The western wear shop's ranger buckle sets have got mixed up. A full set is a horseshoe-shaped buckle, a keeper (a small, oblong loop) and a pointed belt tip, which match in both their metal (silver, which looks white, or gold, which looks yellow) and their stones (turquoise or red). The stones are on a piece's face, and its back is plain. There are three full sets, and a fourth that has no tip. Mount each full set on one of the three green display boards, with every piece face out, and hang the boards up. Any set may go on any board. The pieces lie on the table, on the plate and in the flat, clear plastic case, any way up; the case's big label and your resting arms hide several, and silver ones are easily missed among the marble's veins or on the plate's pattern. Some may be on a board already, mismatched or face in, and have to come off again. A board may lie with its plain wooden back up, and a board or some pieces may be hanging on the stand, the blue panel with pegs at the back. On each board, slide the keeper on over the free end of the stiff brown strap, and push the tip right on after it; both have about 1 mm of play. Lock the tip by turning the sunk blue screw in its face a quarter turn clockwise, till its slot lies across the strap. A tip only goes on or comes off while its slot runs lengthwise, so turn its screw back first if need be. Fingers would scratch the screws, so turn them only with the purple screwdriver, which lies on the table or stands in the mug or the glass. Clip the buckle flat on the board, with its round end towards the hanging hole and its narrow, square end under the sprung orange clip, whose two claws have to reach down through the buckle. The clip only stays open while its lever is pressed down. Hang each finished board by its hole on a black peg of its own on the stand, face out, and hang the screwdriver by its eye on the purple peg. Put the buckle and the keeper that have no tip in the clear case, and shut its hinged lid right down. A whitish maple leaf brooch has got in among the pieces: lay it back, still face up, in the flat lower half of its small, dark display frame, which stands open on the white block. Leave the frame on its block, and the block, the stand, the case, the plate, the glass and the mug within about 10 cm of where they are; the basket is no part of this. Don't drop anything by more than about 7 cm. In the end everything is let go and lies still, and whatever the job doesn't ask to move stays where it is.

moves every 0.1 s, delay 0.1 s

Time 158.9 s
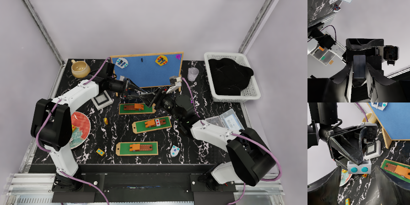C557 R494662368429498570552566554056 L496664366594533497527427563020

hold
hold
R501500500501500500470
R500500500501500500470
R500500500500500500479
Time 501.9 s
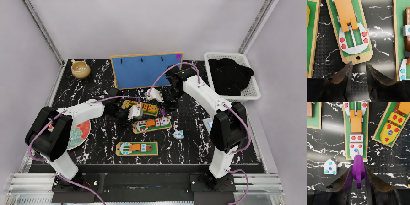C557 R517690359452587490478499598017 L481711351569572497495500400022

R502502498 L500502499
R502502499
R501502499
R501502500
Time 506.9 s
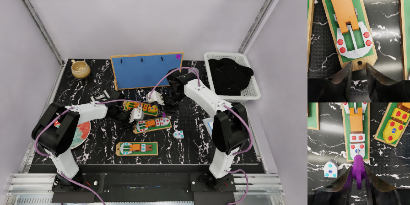C557 R519695359451587492482499598017 L482718352570572496493501400022

L495512494498500503500
L495512494498500503500
R501500500 L495512494498500503500
R502500500 L495512494498500503500
R502500500 L494512494498500503500
R502500500 L495512494498500503500
R502500500 L495512494498500503500
R502500500 L495512494498500503500
L495512494498500503500
L494512494498500503500
L495512494498500503500
L495512494498500503500
L494512494498500503500
L494512494498499503500
L495512494498500503500
L495512494498500503500
L495512494498500503500
L495512494498500503500
L495512494498500503500
L495512494498500503500
L495512494498500503500
L495512494498499503500
R500501499 L494512494498500503500
R500502499 L494512494498500503500
R500503499 L495512494498500503500
R501504500499500500490 L495512494498500503500
R500505500 L495512494498500503500
R500505501499500499490 L495512494498500503500
R499505500 L495512494498500503500
R499505500 L495512494498499503500
R500505501 L494512494498500503500
R501505501 L495512494498500503500
R501505501 L495512494498500503500
R500505501 L495512494498500503500
R500505501 L494512494498500503500
R500505501 L495512494498500503500
R500504501 L495512494498500503500
R500504501 L495512494498500503500
R500502501 L495512494498499503500
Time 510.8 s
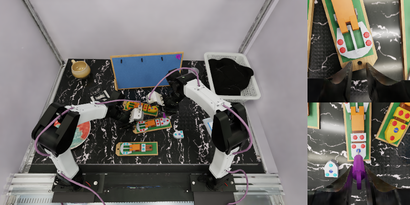C557 R519696358452587491481500598017 L482718352570572496493501400022

L495512494498500503500
L495512494498500503500
L495512494498500503500
R501501499 L494512494498499503500
R502503499499500499490 L495512494498500503500
R503507500499500498490 L495512494498500503500
R503510501500500497490 L495512494498500503500
R503509505502510497490 L494512494498499503500
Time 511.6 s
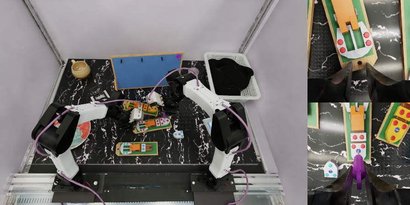C557 R519697358453588490481501598017 L482718352570572496493501400022

R503510508503520497490 L495512494498500503500
R506510509504537496490 L495512494498500503500
R508510510504549496490 L495512494498500503500
R510511507503559494490 L494512494498499503500
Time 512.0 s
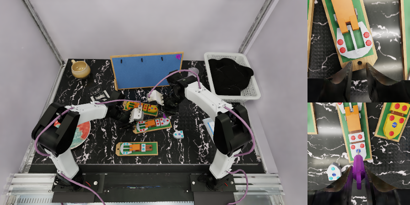C557 R519697359451587499499500600016 L482718352570572496493501400022

R512511506501565493490 L495512494498499503500
R515512504500568493490 L495512494498500503500
R518513501499569492490 L495512494498500503500
R520513498499570492490 L495512494498499503500
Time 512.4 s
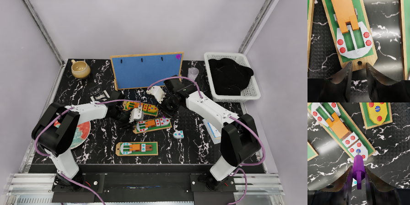C557 R519697359460588524550499586017 L482718352570572496493501400022

R522513495499571492490 L494512494498499503500
R522513494498570492490 L495512494498500503500
R521513492498568493490 L495512494498500503500
R515512492497557496490 L495512494498500503500
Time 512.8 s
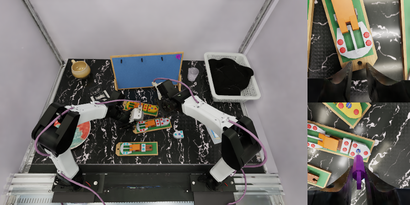C557 R520697360481589543590499543016 L482718352570572496493501400022

R509512493496546499490 L495512494498500503500
R509512492496530498490 L494512494498499503500
R508512492496519498490 L495512494498500503500
R507512491496511497490 L495512494498500503500
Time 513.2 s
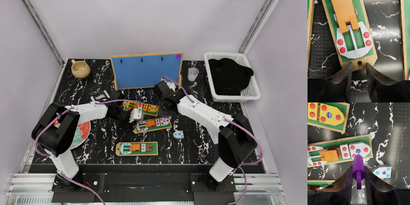C557 R521697360498589546600501504016 L482718352570572496493501400022

R507512492496506496490 L495512494498500503500
R506512492496504496490 L494512494498500503500
R506512492495503496490 L494512494498499503500
R506512492495502496490 L495512494498499503500
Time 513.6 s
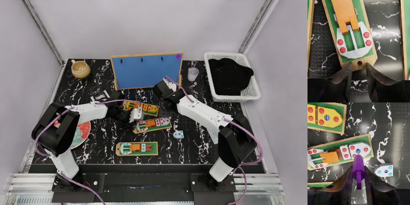C557 R521697360499588547600501499016 L482718352570572496493501400022

R506512491495502496490 L495512494498500503500
R506512491496502496490 L494512494498500503500
R506512491496502496490 L494512494498500503500
R505510493496501497490 L495512494498499503500
R504509495497499498490 L494512494498499503500
R502506496498496499490 L494512494498500503500
R500503498498493500490 L495512494498500503500
R500500498499491500490 L495512494498500503500
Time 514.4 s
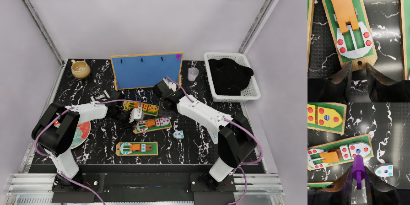C557 R521697360499589547600501499016 L482718352570572496493501400022

R501496498499489500490 L494512494498499503500
R501490497499491500490 L494512494498499503500
R503484497499492500490 L494512494498500503500
R502481498500494500490 L495512494498500503500
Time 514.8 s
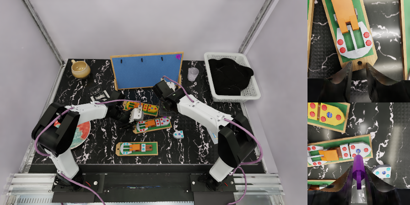C557 R521697360497589545600500507017 L482718352570572496493501400022

R501477501502495501490 L494512493498499503500
R500479503503497502490 L494512494498499503500
R501482503503498502490 L494512493498499503500
R501484504504499502490 L494512493498499503500
